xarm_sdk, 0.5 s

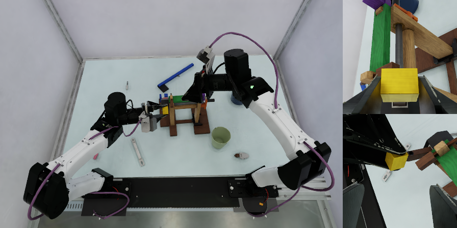R 271 -36 321, 25 91 -34, 79 -39 -46, 58. L 249 51 239, 19 -97 -14, -71 -4 -71, 30. Camera -185 7 961, 50 2 -87, 0 -100 -3
right.set_servo_cartesian([270.8, -35.7, 320.5, -126.2, -54.9, 15.5])
right.set_gripper_position(577)
left.set_servo_cartesian([249.3, 50.8, 239.0, -101.0, -43.9, -161.5])
left.set_gripper_position(296)

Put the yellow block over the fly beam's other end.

right.set_servo_cartesian([270.6, -35.8, 320.2, -126.3, -54.7, 15.6])
right.set_gripper_position(589)
left.set_servo_cartesian([248.5, 47.7, 239.4, -100.5, -44.6, -162.9])
left.set_gripper_position(0)
